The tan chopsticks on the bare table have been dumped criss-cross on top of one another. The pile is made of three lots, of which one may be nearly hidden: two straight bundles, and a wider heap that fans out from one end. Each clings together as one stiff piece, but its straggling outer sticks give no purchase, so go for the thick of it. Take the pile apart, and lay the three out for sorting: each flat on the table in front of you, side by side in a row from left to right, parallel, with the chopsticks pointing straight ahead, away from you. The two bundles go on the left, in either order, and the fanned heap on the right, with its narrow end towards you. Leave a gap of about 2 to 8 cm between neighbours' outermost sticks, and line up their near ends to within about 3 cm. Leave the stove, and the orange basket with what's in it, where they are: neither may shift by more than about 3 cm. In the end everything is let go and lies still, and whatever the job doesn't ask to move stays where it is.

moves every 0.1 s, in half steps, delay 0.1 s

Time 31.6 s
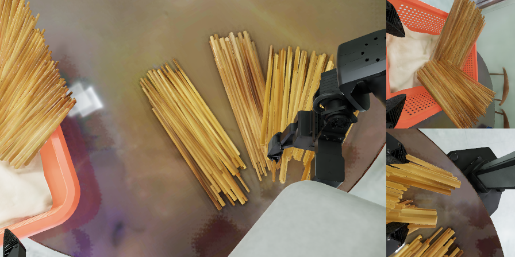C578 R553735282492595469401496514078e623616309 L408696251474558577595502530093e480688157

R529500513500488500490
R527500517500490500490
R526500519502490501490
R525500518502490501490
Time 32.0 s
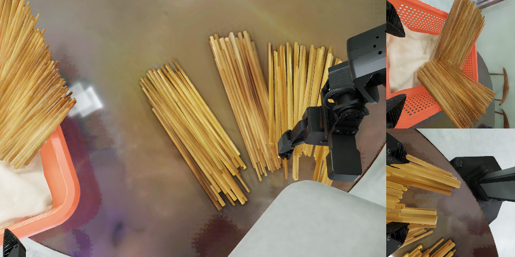C578 R559735284495595468400496505078e627616306 L408696251474558577595502530093e480688157

R525498518500488500490
R524498520500488500490
R524500522502490501490
R524500522502490501490
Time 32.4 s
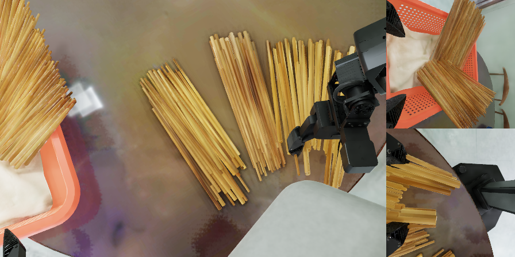C578 R564735287497595468400496496078e629616305 L408696251474558577595502530093e480688157

R524500522500488500490
R522500526500488500490
R522500526502488501490
R523498528502488501490
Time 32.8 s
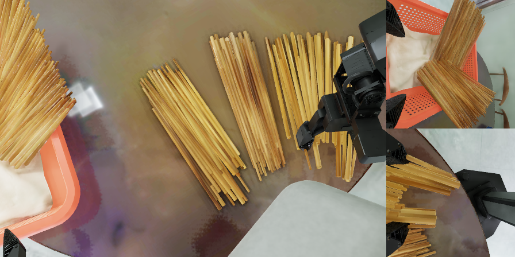C578 R569735291500595468401496487077e629616304 L408696251474558577595502530093e480688157

R522498528500488500490
R521500532503488499490
R521500532503486499490
R521498532500486500490
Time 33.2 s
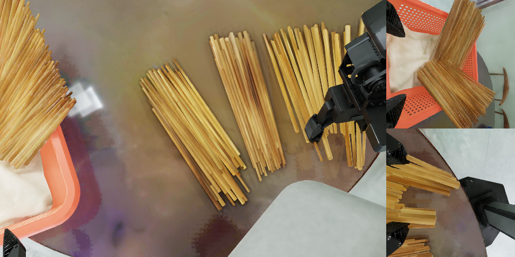C578 R574735296503595468403496478077e628615305 L408696251474558577595502530093e480688157

R521498536500486500490
R521500536502486501490
R520500534502486501490
R520500534500486500490
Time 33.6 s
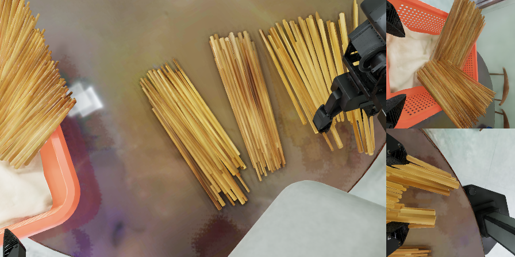C578 R578735302505595469406495467065e624613308 L408696251474558577595502530093e480688157

R519500536501486498460
R519500536501486498460
R500500500500500500462
R500500500500500500475
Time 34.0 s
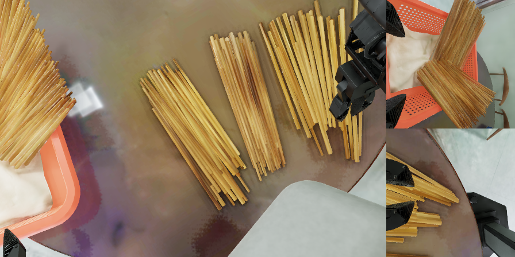C578 R581735308508595470408496461009e621611310 L408696251474558577595502530093e480688157

R503498495497496501492
R502500508
hold
hold
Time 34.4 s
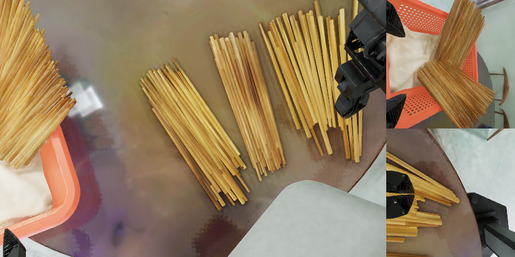C578 R581735308508595470409495460000e621611310 L408696251474558577595502530093e480688157

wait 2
R501500498500502500540
R501500498500500500540
R501500498500500500540
R500500500500500500540
